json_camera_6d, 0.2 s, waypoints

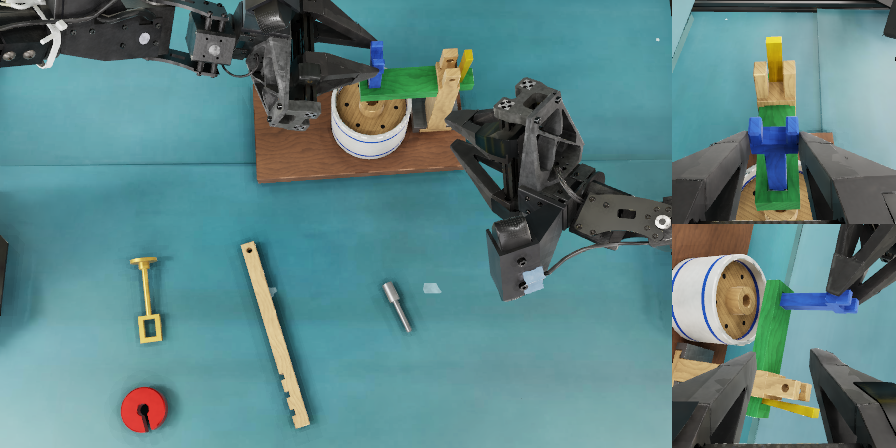R 117 -83 699, -70 -40 59, -21 -68 -71, 25. L 30 -164 726, 92 5 38, 5 96 -26, 25. Camera 837, 0 -27 -96
{"right": {"position": [0.117, -0.083, 0.699], "rotation": [-0.681, 0.619, -0.390, -0.212, -0.677, -0.705], "gripper": 0.025}, "left": {"position": [0.030, -0.164, 0.726], "rotation": [0.380, -0.260, -0.888, 0.051, 0.964, -0.261], "gripper": 0.025}}

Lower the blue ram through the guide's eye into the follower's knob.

{"right": {"position": [0.117, -0.083, 0.699], "rotation": [-0.683, 0.618, -0.389, -0.211, -0.677, -0.705], "gripper": 0.026}, "left": {"position": [0.029, -0.162, 0.738], "rotation": [0.383, -0.266, -0.885, 0.052, 0.962, -0.266], "gripper": 0.000}}
